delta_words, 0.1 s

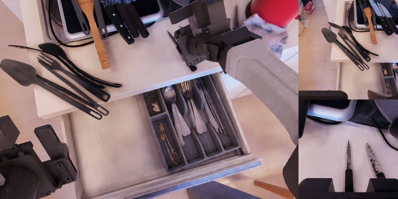R 114 605 290, -28 83 47, 87 1 50, 14. L -185 397 1, -21 70 68, 96 0 29, 74. Camera 792, 0 97 25, 100 0 0

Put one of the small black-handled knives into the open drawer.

R up 11 near 1 close 14 L right 0
